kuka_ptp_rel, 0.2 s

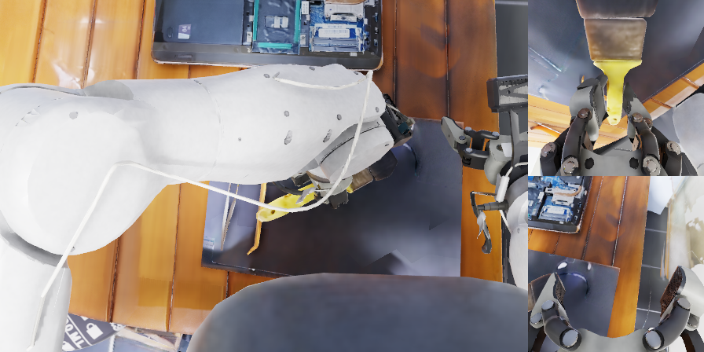R joints -88 -79 92 -127 -78 -3 63, 463 -240 150, 82 12 -56, 16 -99 3, 121. L joints -27 -98 46 -79 -42 4 -48, 372 -27 75, -4 -1 -100, -84 -54 4, 17. Camera 171 37 953, 23 1 -97, 6 -100 0

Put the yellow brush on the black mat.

L: PTP_REL {A1 3.81, A2 -1.98, A3 -4.60, A4 4.60, A5 -7.86, A6 14.49, A7 0.00}
L: GRIP(0.0)
